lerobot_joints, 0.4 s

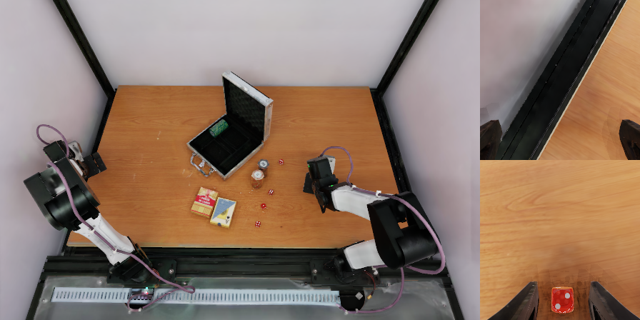R joints 19 81 26 0 19 24, 303 -262 24, 62 -14 -78, -22 -98 0, 36. L joints 40 104 54 -5 8 6, 345 556 33, 54 25 -81, 50 -87 6, 88. Camera -178 1 952, 52 1 -85, 0 -100 -1
{"right_j1.pos": 18.8, "right_j2.pos": 80.6, "right_j3.pos": 25.9, "right_j4.pos": -0.3, "right_j5.pos": 19.1, "right_j6.pos": 24.5, "right_grip.pos": 40, "left_j1.pos": 39.9, "left_j2.pos": 103.8, "left_j3.pos": 54.1, "left_j4.pos": -5.2, "left_j5.pos": 8.5, "left_j6.pos": 6.0, "left_grip.pos": 99}

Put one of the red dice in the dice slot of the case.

{"right_j1.pos": 18.8, "right_j2.pos": 80.6, "right_j3.pos": 25.9, "right_j4.pos": -0.3, "right_j5.pos": 19.1, "right_j6.pos": 24.5, "right_grip.pos": 41, "left_j1.pos": 41.4, "left_j2.pos": 105.6, "left_j3.pos": 57.1, "left_j4.pos": -4.1, "left_j5.pos": 5.2, "left_j6.pos": 4.7, "left_grip.pos": 100}
